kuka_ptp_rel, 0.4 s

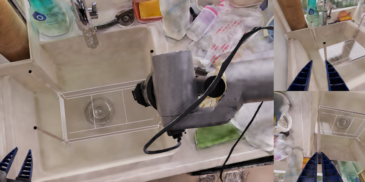R joints -114 -54 91 -113 92 -70 -11, 396 -65 157, 28 0 -96, -14 99 -4, 8. L joints 58 61 16 -143 -154 -5 -113, 295 293 119, 85 -31 -42, -34 -94 1, 31. Camera 188 22 910, 26 -5 -96, -19 -98 0

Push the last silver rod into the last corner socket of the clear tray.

R: PTP_REL {A1 0.35, A2 -0.30, A3 0.49, A4 -2.51, A5 1.41, A6 0.37, A7 2.42}
R: GRIP(0.0)
L: GRIP(30.9)
